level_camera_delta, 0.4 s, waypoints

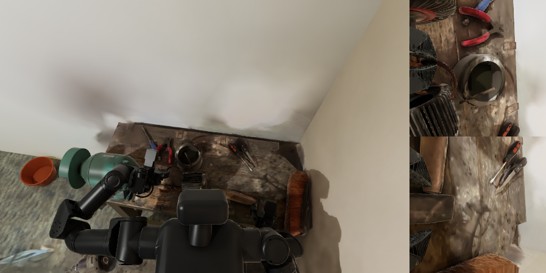R 273 1237 381, 16 69 70, 97 1 -23, 64. L -212 1122 517, 24 81 54, 95 -6 -32, 8. Camera 1297, -1 84 54, 100 1 0

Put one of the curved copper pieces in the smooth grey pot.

R500500500500500500501 L554522601478505512492
